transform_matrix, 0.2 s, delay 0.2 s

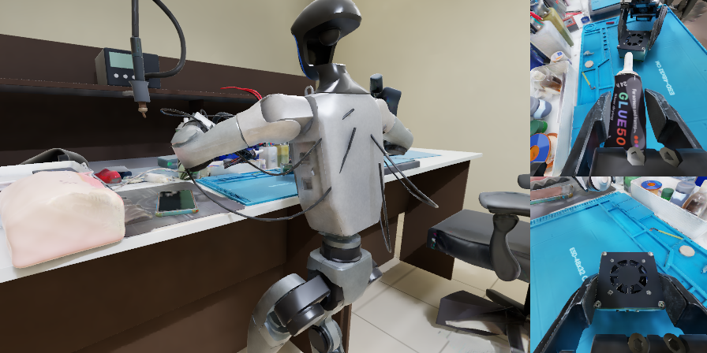R 235 -106 40, 44 72 -53, 83 -55 -5, 62. L 280 34 82, -8 -85 -53, -97 18 -14, 37. Camera -399 493 191, 77 -60 -21, -61 -79 0
right matrix: 0.330 0.834 0.443 0.235 0.418 -0.550 0.723 -0.106 0.846 -0.053 -0.530 0.040; gripper: 0.062
left matrix: -0.215 -0.973 -0.083 0.280 -0.502 0.183 -0.845 0.034 0.838 -0.140 -0.528 0.082; gripper: 0.037

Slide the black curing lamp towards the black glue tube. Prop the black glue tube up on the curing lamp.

right matrix: 0.217 0.913 0.344 0.226 0.453 -0.407 0.793 -0.090 0.865 -0.016 -0.502 0.044; gripper: 0.055
left matrix: -0.220 -0.972 -0.078 0.281 -0.500 0.181 -0.847 0.034 0.838 -0.147 -0.526 0.084; gripper: 0.030
